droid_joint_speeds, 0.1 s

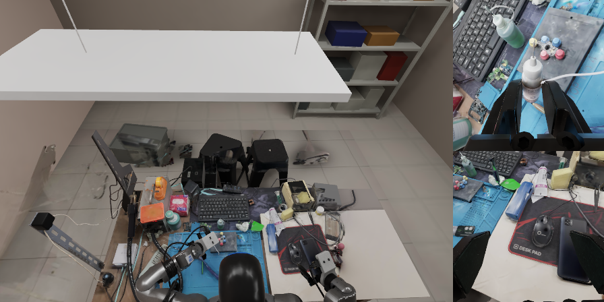R joints 13 -35 -70 -49 14 76 84, 161 -276 188, 75 32 -58, 36 -93 -5, 82. L joints -51 76 -51 -33 -53 47 5, 294 111 81, 57 -37 -73, -79 -49 -36, 18. Camera -96 58 1098, 68 -4 -73, -4 -100 1

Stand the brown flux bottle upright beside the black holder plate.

[0.00, 0.00, 0.00, 0.00, 0.00, 0.00, 0.00, 0.00, 0.04, -0.38, 0.11, 0.14, -0.26, 0.09, 0.39, 1.00]
